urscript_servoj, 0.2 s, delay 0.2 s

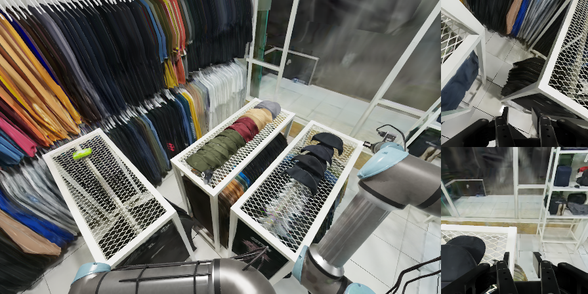R joints 48 -57 100 -184 -84 -183, 699 -752 174, 65 -44 -62, -57 -82 -2, 41. L joints 185 -144 149 -109 -110 194, -60 552 168, 32 26 -91, 94 -23 27, 41. Camera -61 62 955, 69 4 -72, 4 -100 -2
servoj([0.8458, -1.0012, 1.7401, -3.2095, -1.4673, -3.1928]) # right
rq_move(136) # right
servoj([3.2278, -2.5047, 2.5919, -1.9047, -1.9181, 3.3877]) # left
rq_move(137) # left

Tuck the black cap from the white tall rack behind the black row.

rq_move(138) # right
servoj([3.7966, -2.2344, 2.6206, -2.4202, -1.8033, 3.5334]) # left
rq_move(138) # left
